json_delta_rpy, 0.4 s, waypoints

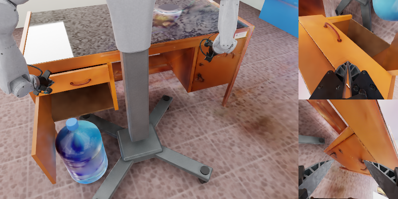R 125 -512 -81, 71 -22 -67, 40 -66 64, 82. L 139 423 -99, 71 -39 -58, -22 67 -71, 0. Camera -839 177 596, 69 -21 -69, -29 -96 0

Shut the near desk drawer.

{"right": {"rotation": {"roll": 0.0, "pitch": 0.0, "yaw": 0.1}, "grip": 1.00}, "left": {"position": {"x": 23.4, "y": 2.0, "z": 2.5}, "rotation": {"roll": 0.1, "pitch": -0.9, "yaw": 0.1}}}
